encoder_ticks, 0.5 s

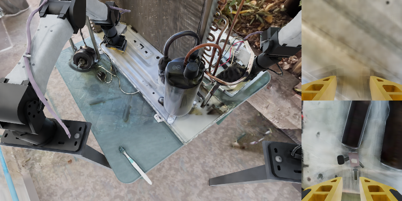R joints -2 163 80 3 -15 -53, 410 -279 35, 19 26 -95, 79 -62 -1, 18. L joints -2 179 127 -26 -1 8, 530 301 29, 21 2 -98, -16 -99 -5, 36. Camera -89 7 722, 44 12 -89, 13 -99 -7
2023,3897,2960,2081,1874,1451,18,2029,4090,3495,1754,2037,2142,36

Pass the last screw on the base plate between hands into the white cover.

2023,3897,2960,2081,1874,1451,19,2032,4076,3495,1743,2047,2139,36
